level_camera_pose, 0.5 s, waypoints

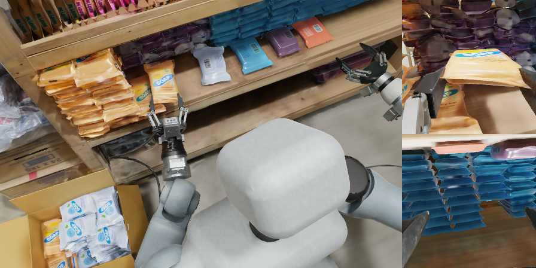R 450 803 683, -57 1 82, -82 -1 -57, 101. L -102 791 521, -17 -18 97, 98 8 18, 68. Camera 1458, 0 90 44, 100 0 0
R612701421443501582418499443101 L474698380483482597598508518068

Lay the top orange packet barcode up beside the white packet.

L490701379501479598590543508026
